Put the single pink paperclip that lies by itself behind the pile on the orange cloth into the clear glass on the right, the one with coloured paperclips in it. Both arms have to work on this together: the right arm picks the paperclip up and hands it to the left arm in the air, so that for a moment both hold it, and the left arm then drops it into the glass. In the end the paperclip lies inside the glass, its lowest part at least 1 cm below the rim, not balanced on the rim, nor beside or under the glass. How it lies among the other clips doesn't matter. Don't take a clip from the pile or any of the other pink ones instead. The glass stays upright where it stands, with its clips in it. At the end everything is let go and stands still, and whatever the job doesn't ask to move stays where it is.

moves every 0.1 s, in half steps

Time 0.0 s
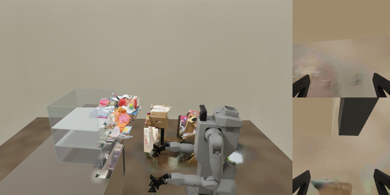C520 R521883767422561514509488599089e671854744 L508884626421561500512515598089e659854618 E500506

E500659
R498498504 L499502494 E500659
R499498506 L499502494 E500619
R498498504 L500502496 E500543
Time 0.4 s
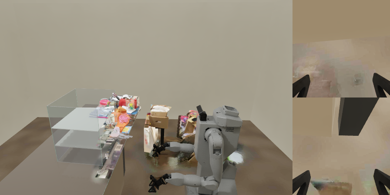C520 R521883767422561514509488599089e671854744 L508884626421561500512515598089e659854618 E500533

R498500504 L500500496 E500505
L499500494
R500488502e500486500 L500488496e500486500
R500474502e500472500 L500474498e500472500
R500460500e500460500 L500460500e500460500
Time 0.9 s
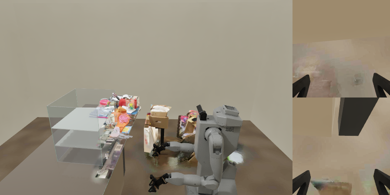C520 R521881767422561514509488599089e671852744 L508882626421561500512515598089e659852618 E500534

R500454500e500456500 L500454500e500456500
R500454500e500454500 L500454498e500454500
R500454500e500454500 L500454498e500454500
R500454500e500454500 L500452498e500454500
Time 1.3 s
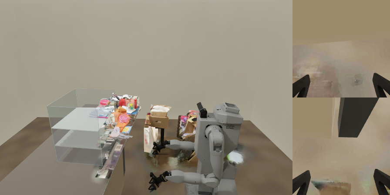C520 R521874767422561514509488599089e671845744 L508875626421561500512515598089e659845618 E500534

R500454500e500454500 L500454500e500454500
R500454500e500454500 L500454500e500454500
R500454500e500454500 L500452498e500454500
R500454500e500454500 L500452498e500454500
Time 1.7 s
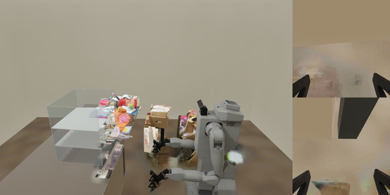C520 R521867767422561514509488599089e671839744 L508868626421561500512515598089e659838618 E500534

R500454500e500452500 L500454500e500452500
R500454500e500452500 L500452500e500452500
R500452502e500454500 L500452500e500454500
R500452500e500454500 L500454498e500454500
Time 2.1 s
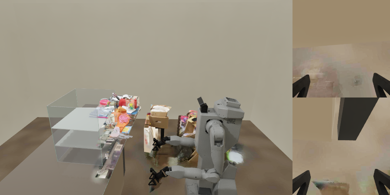C520 R521860767422561514509488599089e671831744 L508861626421561500512515598089e659831618 E500534

R500454500e500454500 L500454498e500454500
R500454500e500454500 L500454500e500454502
R500454500e500454500 L500454500e500454500
R500454500e500454500 L500454498e500454500
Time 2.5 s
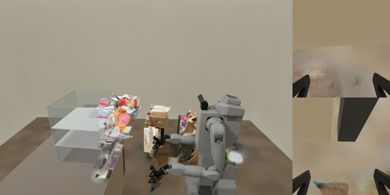C520 R521853767422561514509488599089e671825744 L508854626421561500512515598089e659824618 E500534

R500454500e500454500 L500452498e500454500
R500454500e500454500 L500454500e500454500
R500454500e500452500 L500454500e500454500
R500454500e500452500 L500454498e500452500
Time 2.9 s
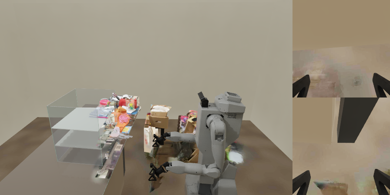C520 R521846767422561514509488599089e671818744 L508847626421561500512515598089e659817618 E500534

R500452500e500454500 L500452498e500454500
R500452500e500454500 L500452500e500454500
R500454500e500454500 L500454500e500454500
R500452500e500454500 L500454500e500454500
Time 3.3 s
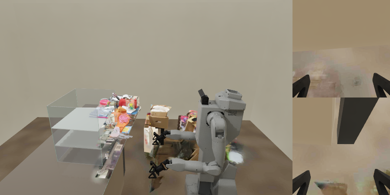C520 R521839767422561514509488599089e671811744 L508840626421561500512515598089e659810618 E500534

R500454500e500454500 L500454498e500454500
R500454500e500454500 L500454498e500454500
R500452500e500452500 L500454500e500454502
R500454500e500452500 L500452500e500452500
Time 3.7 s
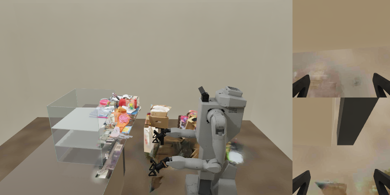C520 R521832767422561514509488599089e671804744 L508833626421561500512515598089e659803618 E500534

R500454500e500452500 L500452498e500452500
R500454500e500454500 L500452498e500454500
R500452500e500454500 L500454500e500454500
R500454500e500454500 L500454500e500454500
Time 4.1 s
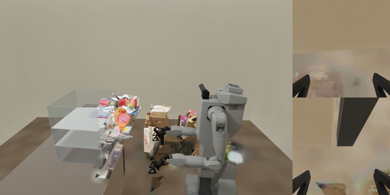C520 R521825767422561514509488599089e671796744 L508826626421561500512515598089e659796618 E500534

R500454502e500454500 L500454500e500454500
R500454500e500454500 L500454498e500454500
R500454500e500454500 L500454498e500454500
R500454500e500454500 L500454500e500454500
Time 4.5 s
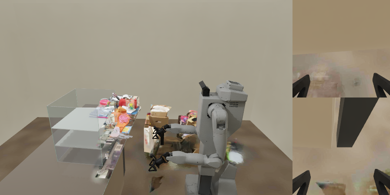C520 R521818767422561514509488599089e671790744 L508819626421561500512515598089e659789618 E500534

R500454500e500454500 L500454500e500454500
R500454500e500454500 L500452498e500454500
R500454500e500452500 L500452500e500454502
R500452500e500452500 L500454500e500452500
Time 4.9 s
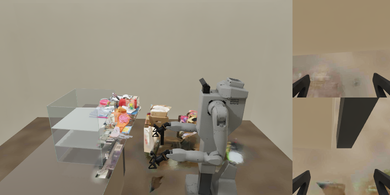C520 R521811767422561514509488599089e671783744 L508812626421561500512515598089e659782618 E500534

R500452500e500454500 L500454500e500454500
R500454500e500454500 L500454498e500454500
R500454500e500454500 L500452498e500454500
R500454500e500454500 L500452500e500454500
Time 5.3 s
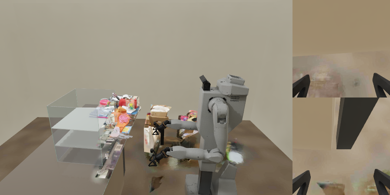C520 R521804767422561514509488599089e671776744 L508805626421561500512515598089e659775618 E500534

R500454500e500454500 L500454500e500454500
R500452500e500454500 L500454500e500454500
R500452500e500452500 L500454500e500454500
R500454500e500452500 L500454498e500452500
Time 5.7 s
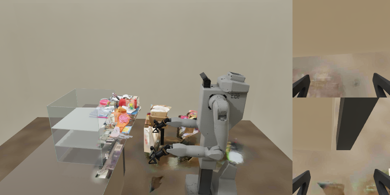C520 R521797767422561514509488599089e671769744 L508798626421561500512515598089e659768618 E500534

R500452500e500454500 L500452498e500454500
R500454500e500454500 L500452500e500454500
R500454500e500454500 L500454500e500454500
R500454500e500454500 L500454500e500454500
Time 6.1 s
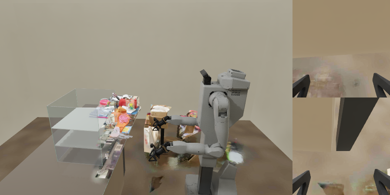C520 R521790767422561514509488599089e671762744 L508791626421561500512515598089e659761618 E500534

R500454500e500454500 L500454500e500454500
R500454500e500454500 L500454500e500454500
R500466500e500464500 L500464498e500464500
R500480500e500478500 L500478500e500478500
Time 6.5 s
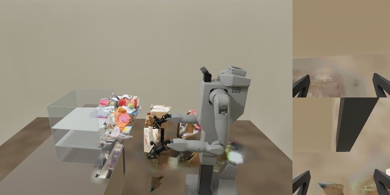C520 R521784767422561514509488599089e671756744 L508785626421561500512515598089e659756618 E500534

R500490500e500490500 L500490500e500490500
R500494500e500492500 Le500492502
Re500494500 Le500494502
Re500494500 Le500494500
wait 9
R499476490500492502460 L505480506502506504460
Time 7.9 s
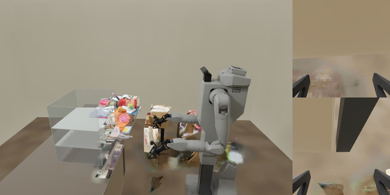C520 R521783767422561513508488599082e671755746 L508784626421561501512514598082e660755617 E500534

R498454480499484506460 L507462513507512507460
R495422472501472510460 L512434519509518511460
R496406466503466512468 L518424520509522513473
R498400466507462509483 L518416522510526515489
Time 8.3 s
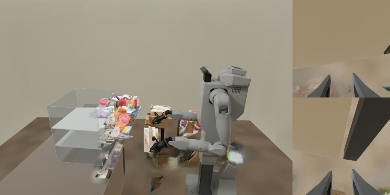C520 R520768760417556497489489599024e672754756 L510772631418554516524509597029e662754611 E500534

R497400470509462509495 L518414522509528513500
R495406470511462507500 L518416518509528511500
R491404473511464507500 L516412518507526513500
R491408475515464506500 L516414520505526513500
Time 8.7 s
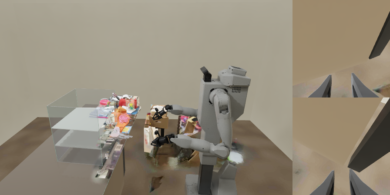C520 R521752752419553477463483591021e669748773 L514755636418546536542505591028e663752601 E500534

R493416477519466504500 L519416524505528511500
R494424479522466502500 L518416522505530511500
R492426483524468501500 L516412518503530512500
R493428487524468501500 L516414518503530512500
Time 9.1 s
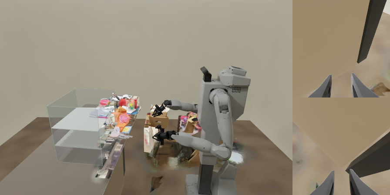C520 R521739746426557465442472576021e661740790 L518740642425538554560504580028e661749591 E500534

R493428489526470501500 L512408521503530512500
R492428485526470501500 L512410521501528512500
R490422481526470501500 L513410523501530512500
R488410479526470499500 L515408523501530512500
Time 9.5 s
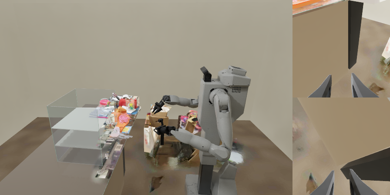C520 R521728741435565460427462557021e650728803 L522725647436532570575507565028e654745582 E500534

R487402477526468499500 L514410521499530512500
R484388464524466497500e398410541 L514408521499530512500
R481372452524462495500e380402529 L515408523499530512500
R469360435519462492500e358398509 L513408525501530512500
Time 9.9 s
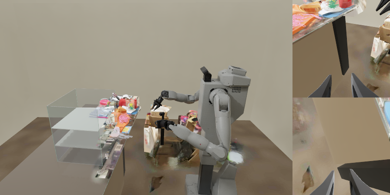C520 R520716735444570456418459540021e637717809 L525708651450528582587513548028e645740574 E500534

R461350420519460488500e336390492 L515406525501530512500
R465374435515468490500e362408489 L508440517501518508500
R453368417516466484500e340398467 L508440515501518508500
R460388428513474489500e366414466 L509464511500512502500
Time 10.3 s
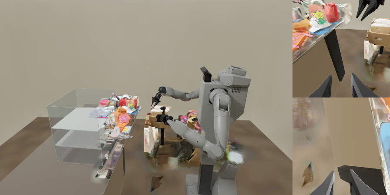C520 R516705729453575454412462527021e624709808 L528696655462525589592517535028e636736571 E500534

R448382409514472482500e345402446 L510444519501518506500
R441392404514474480500e342396435 L510436517503520508500
R433398399516476478500e341390425 L512428519505522508500
R430404395515478474500e342380417 L508432515505518508500
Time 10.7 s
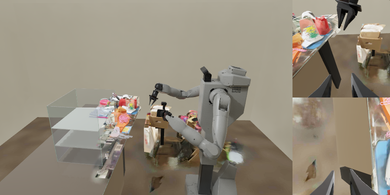C520 R511697720464581454407468517021e608700803 L530684658473521594595520523028e628733570 E500534

R440418410514482478500e370392430 L505458511502512504500
R436426408516484478500e371384421 L507460513504512504500
R430434407518488476500e374378413 L512452515506516503500
R425440403519490474500e377370403 L512442519507520505500
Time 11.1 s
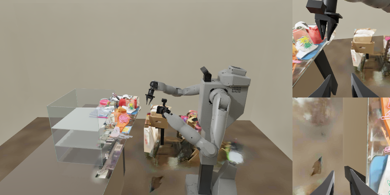C520 R504691710476587457403477509021e594689794 L532677661482518597597521514028e622730571 E500534

R439450422516492480500e403386422 L505452510505512506500
R439456422516496478500e411386417 L503456510505512506500
R442462428516500480500e420390416 L507462511506514503500
R445466436516502484500e433400419 L507460513506512503500
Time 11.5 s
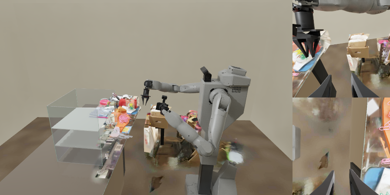C520 R496688700488593464401489506021e581675784 L534669663490515598597523506028e616728572 E500534

R456470444513502487500e448414429 L507460511504510504500
R467474455509502491500e462430446 L507470509504510504500
R481478476 L503480506502506502500
R485486488504502498500 L503484506502504502500
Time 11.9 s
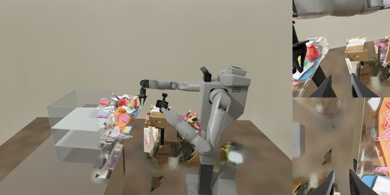C520 R491685692493595470400494506021e574663774 L535664664495512599597525502028e612727574 E500534

R485496494 L505486506502506500500
R485498490504502496500e490458485 L503484506504506500500
R490498483e490452485 L500484504
R488484481504500498500 L502486504502504502500
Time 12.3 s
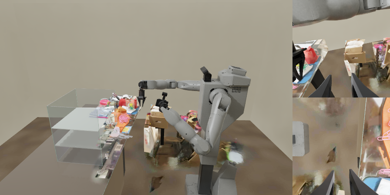C520 R489687691497596472400499508021e573659772 L535662665497511599597526500028e610726575 E500534

R484476486 L505486506
R489488489502500498500 L505488506502504502500
R495498492e495472492 L502492504
R498502496e498476498 L502496502
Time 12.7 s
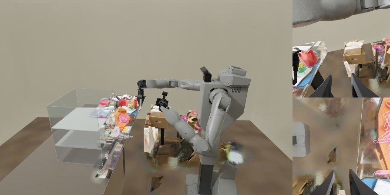C520 R488686689499596472400501508021e572655769 L535660665499510599596526499028e609726575 E500534

R496494502
R494484503
R496490500 L502496502
hold
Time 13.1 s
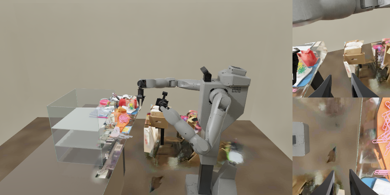C520 R487685689498596473400500508021e571654769 L536660665499510599596526498028e609726576 E500534

hold
B505500500
B510500500
B515500500
B518500500
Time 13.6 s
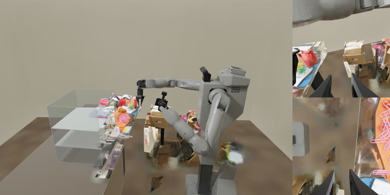C520 R486685689498596473400500508021e570654769 L534660666499510599596526498028e608726576 E500534

B519500500
B519500500
R500496500 B519500500
R500496500 B519500500
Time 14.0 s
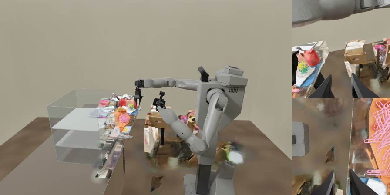C520 R481685689498596473400500508021e565654769 L529661666499510599596526498028e603726576 E500534

R500496500 B519500500
R500496500 B519500500
R500496500 B519500500
B519500500
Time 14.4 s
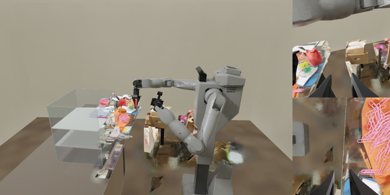C520 R476685690498596473400500508021e560654770 L524661667499510599596526498028e598726577 E500534

B519500500
B519500500
B519500500
R500496500 B519500500
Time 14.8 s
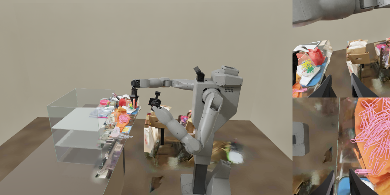C520 R471685690498596473400500508021e556654770 L520661667499510599596526498028e593726577 E500534

B520500500
B520500500
B520500500
B519500500
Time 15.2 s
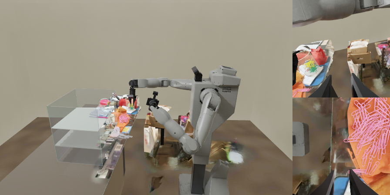C520 R466685691498596473400500508021e551654771 L515661668499510599596526498028e588726578 E500534

B519500500
B519500500
B519500500
B519500500
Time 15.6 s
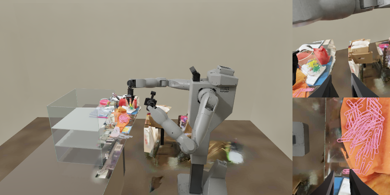C520 R461685691498596473400500508021e546654771 L510661668499510599596526498028e584726578 E500534

B519500500
B519500500
B519500500
B519500500
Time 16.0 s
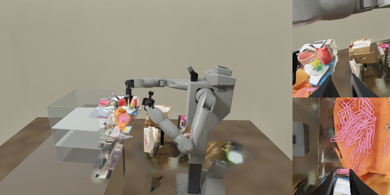C520 R457685692498596473400500508021e541654772 L505661669499510599596526498028e579726579 E500534

B519500500
B520500500
B520500500
B520500500
